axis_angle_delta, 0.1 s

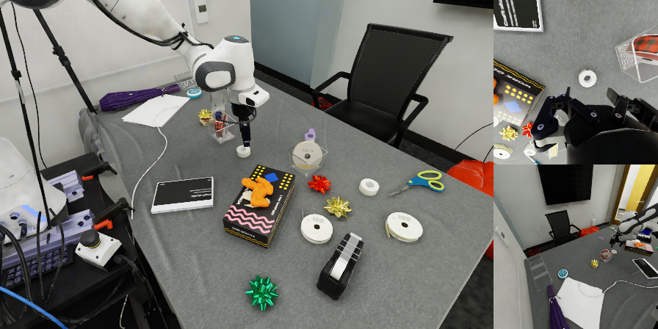R 654 -120 73, 1 0 -100, 50 86 1, 88. Camera 258 -721 611, 40 61 -68, 81 -59 -5

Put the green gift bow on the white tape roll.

position: -3.1 -2.8 5.9; rotation: 0.20 0.67 -0.72 1.3; gripper: 8.7
